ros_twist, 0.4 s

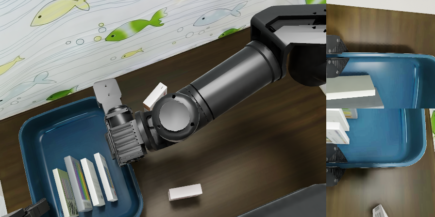R 334 100 71, 14 16 -98, 2 -99 -16, 6. L 276 329 71, 31 -14 -94, 1 -99 15, 6. Camera 159 55 766, 33 -13 -94, -36 -93 0

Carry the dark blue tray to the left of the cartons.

right_twist: {linear: {x: 0.001, y: 0.000, z: -0.029}, angular: {x: 0.00, y: 0.00, z: 0.00}}
right_gripper: {position: 0.000}
left_twist: {linear: {x: 0.002, y: 0.000, z: -0.029}, angular: {x: 0.00, y: 0.00, z: 0.00}}
left_gripper: {position: 0.000}
